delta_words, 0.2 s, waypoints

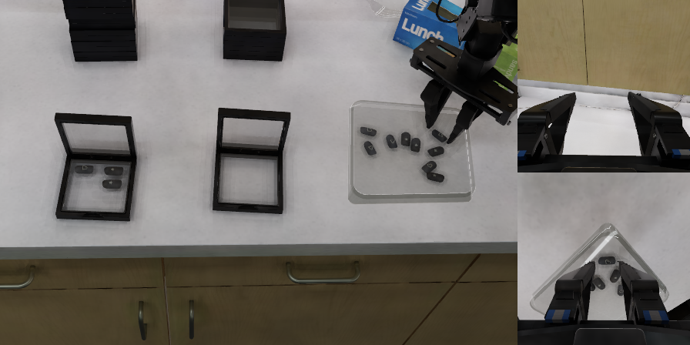R 318 679 543, 4 100 -6, 71 -7 -71, 30. L -367 214 219, -27 -10 96, 96 2 28, 65. Camera 701, 7 83 55, 100 -9 0

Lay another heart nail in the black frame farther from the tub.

R right 1 down 7 tipaway 0 open 1 L right 0 tipaway 0
